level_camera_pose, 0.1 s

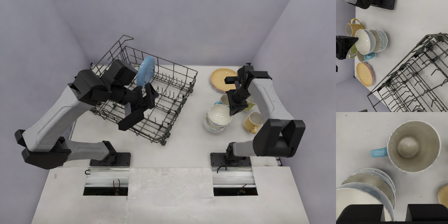R 315 710 383, -8 99 11, 99 7 11, 3. L -72 529 354, 62 77 11, -75 63 -18, 74. Camera 855, 0 87 49, 100 0 0
R579677346492599511599507511003 L482632339562577511425563482074

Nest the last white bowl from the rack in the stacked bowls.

R578681347489599512599510511000
